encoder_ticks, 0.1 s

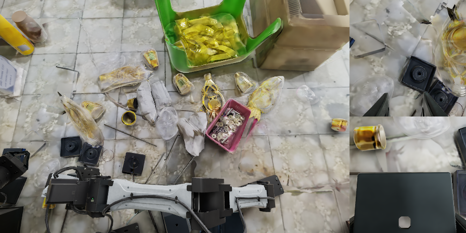R joints 70 139 125 -40 0 5, 206 310 101, 19 56 -80, 91 -40 -6, 74. L joints 34 84 72 -49 21 12, 330 421 193, 58 -4 -82, 23 -95 20, 32. Camera 148 1 765, 28 -9 -96, -30 -95 0
2849,3628,3475,1593,2042,2107,74,2439,3002,2871,1489,2286,2179,32

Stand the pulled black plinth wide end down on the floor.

2847,3660,3486,1613,2082,2098,34,2462,3025,2957,1314,2195,2159,32
